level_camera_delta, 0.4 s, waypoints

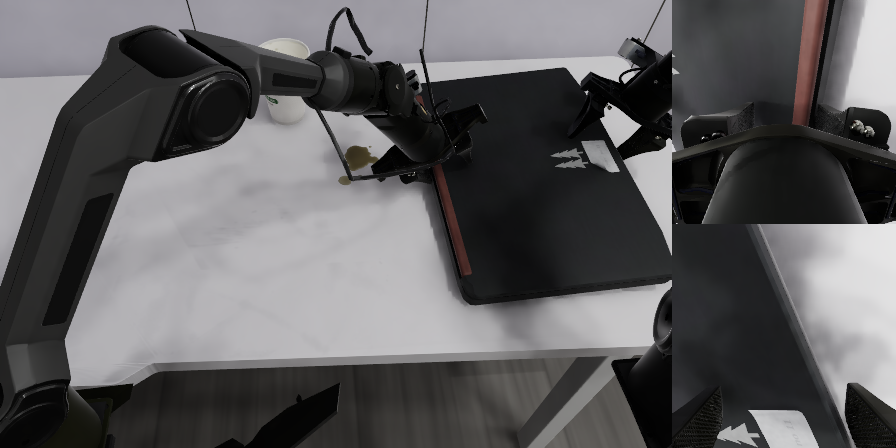R 365 548 574, -38 92 8, 87 39 -29, 69. L 146 556 541, 53 82 24, -82 56 -12, 54. Camera 593, -2 79 62, 100 2 0

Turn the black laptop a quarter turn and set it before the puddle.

R461493477493497512497 L510467490502500499497
